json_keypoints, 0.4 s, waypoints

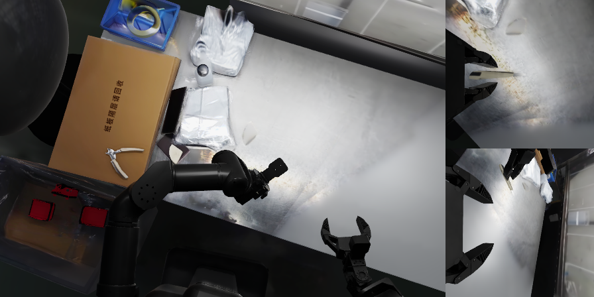R 358 -356 129, 78 20 -60, 25 -97 0, 94. L 426 -89 30, 20 -19 -96, -69 -72 0, 40. Camera 315 15 1502, 13 3 -99, 19 -98 -1
{"right": {"points": [265.0, -379.4, 200.9, 343.9, -300.3, 129.0, 372.4, -411.1, 129.2]}, "left": {"points": [402.3, -65.9, 145.3, 405.3, -110.2, 29.9, 446.6, -67.3, 29.9]}}

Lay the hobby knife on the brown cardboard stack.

{"right": {"points": [265.0, -379.1, 201.0, 344.1, -300.4, 129.0, 372.2, -410.5, 129.3]}, "left": {"points": [401.9, -63.6, 140.1, 404.3, -108.1, 24.7, 446.0, -65.4, 24.6]}}
